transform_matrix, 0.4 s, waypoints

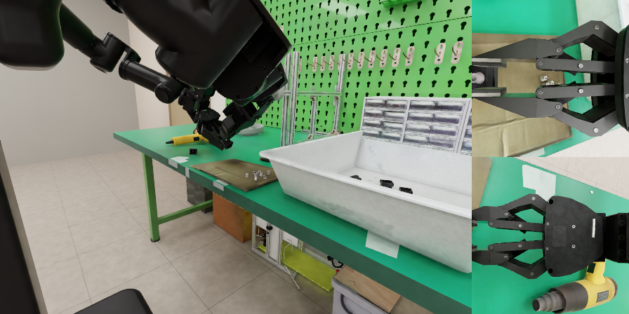R 461 -23 109, 9 76 -64, 98 3 17, 17. L 467 -5 72, 12 -77 -63, -99 -2 -17, 20. Camera -11 -660 255, 60 75 -27, 78 -63 0
right matrix: -0.151 0.985 0.087 0.461 0.644 0.031 0.765 -0.023 0.750 0.172 -0.639 0.109; gripper: 0.017
left matrix: -0.120 -0.985 0.123 0.467 -0.638 -0.018 -0.770 -0.005 0.761 -0.171 -0.626 0.072; gripper: 0.020

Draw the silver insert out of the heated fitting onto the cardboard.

right matrix: -0.145 0.985 0.088 0.462 0.650 0.028 0.759 -0.015 0.746 0.168 -0.644 0.103; gripper: 0.013
left matrix: -0.120 -0.985 0.123 0.467 -0.638 -0.018 -0.770 -0.005 0.761 -0.171 -0.626 0.073; gripper: 0.000
